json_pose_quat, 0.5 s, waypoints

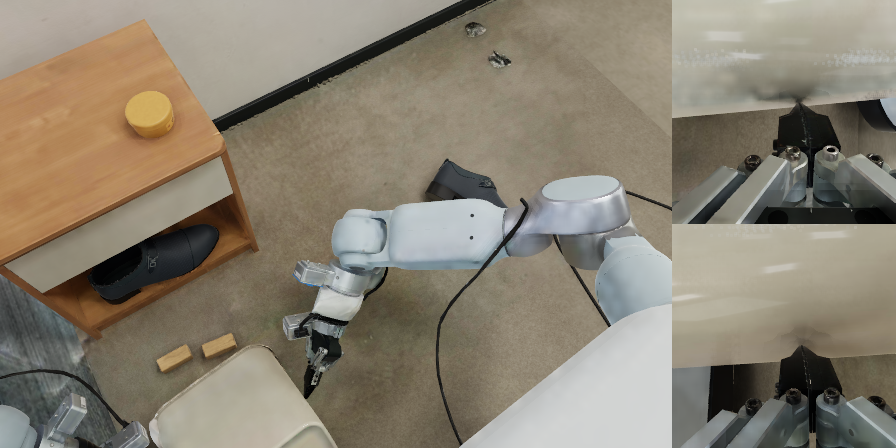R 301 26 179, -44 68 -59, 76 -6 -65, 0. L 290 281 187, -55 -49 -67, -76 -4 65, 0. Camera 121 86 1202, 37 -26 -89, -56 -83 0
{"right": {"position": [0.301, 0.026, 0.179], "rotation": [0.454, -0.728, -0.514, -0.015], "gripper": 0.000}, "left": {"position": [0.290, 0.281, 0.187], "rotation": [0.399, 0.717, -0.567, -0.071], "gripper": 0.000}}

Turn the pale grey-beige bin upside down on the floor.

{"right": {"position": [0.276, 0.041, 0.199], "rotation": [0.483, -0.711, -0.510, -0.010]}, "left": {"position": [0.273, 0.260, 0.201], "rotation": [0.433, 0.704, -0.559, -0.070]}}
